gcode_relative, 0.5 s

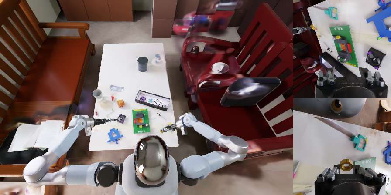R 375 -145 82, 1 64 -77, -12 76 64, 31. L 432 268 210, 36 -72 -60, 21 69 -69, 62. Camera -90 32 1383, 53 -3 -85, -3 -100 2

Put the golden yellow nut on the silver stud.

T1 G91 G1 X4.6 Y8.2 Z0.3 A-1.7 B-3.5 C7.0 S0.0
T2 G91 G1 X0.0 Y0.0 Z0.0 A0.0 B0.0 C0.0 S62.5
